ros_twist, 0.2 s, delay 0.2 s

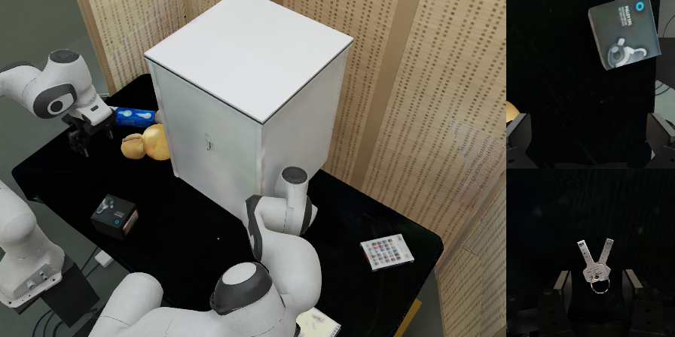R 552 -278 44, -2 8 -100, -97 -23 0, 40. L 320 247 300, -2 0 -100, -100 -2 2, 85. Camera -79 -693 1353, 47 39 -79, 64 -77 0

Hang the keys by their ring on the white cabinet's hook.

right_twist: {linear: {x: 0.000, y: 0.003, z: -0.022}, angular: {x: 0.00, y: 0.00, z: 0.00}}
right_gripper: {position: 0.040}
left_twist: {linear: {x: 0.000, y: 0.000, z: 0.000}, angular: {x: 0.00, y: 0.00, z: 0.00}}
left_gripper: {position: 0.085}
